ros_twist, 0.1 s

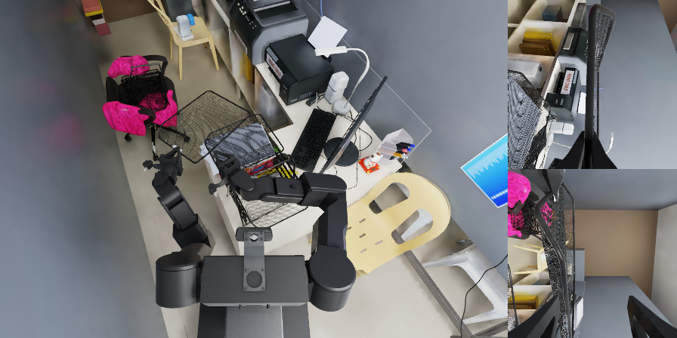R 420 131 414, 75 66 0, 0 0 100, 56. L 500 304 348, 98 -17 -8, 8 3 100, 4. Camera -105 2 1251, 50 0 -87, 0 -100 0

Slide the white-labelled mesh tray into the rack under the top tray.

right_twist: {linear: {x: 0.000, y: 0.000, z: 0.000}, angular: {x: 0.00, y: 0.00, z: 0.00}}
right_gripper: {position: 0.056}
left_twist: {linear: {x: -0.019, y: -0.040, z: 0.083}, angular: {x: 0.06, y: -0.15, z: 0.04}}
left_gripper: {position: 0.000}
